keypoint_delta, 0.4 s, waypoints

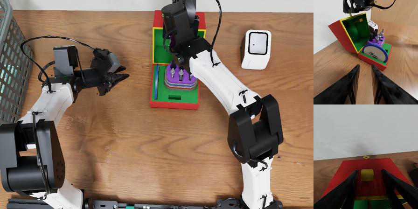R 70 685 549, 7 48 88, 100 1 -9, 49. L -111 742 385, 82 42 38, 42 0 -91, 26. Camera 893, -1 94 35, 100 1 0

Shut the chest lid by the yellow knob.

R499499499489498500499498504 L500500500498500504502500496
